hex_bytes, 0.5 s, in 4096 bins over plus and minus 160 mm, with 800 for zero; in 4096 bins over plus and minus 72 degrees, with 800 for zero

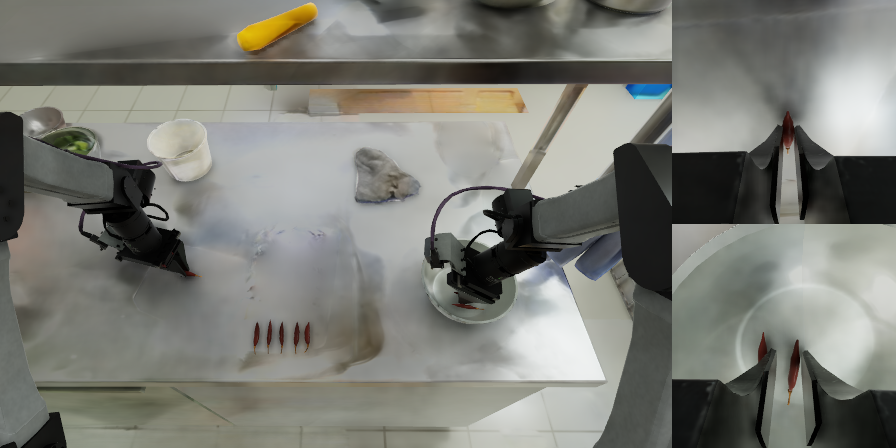R 243 680 313, -46 89 7, 19 2 98, 20. L -327 680 369, 0 100 0, 26 0 97, 9. Camera 700, -1 82 58, 100 1 0

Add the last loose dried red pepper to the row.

800800800800800800C3880280E75B7DC816800EAA
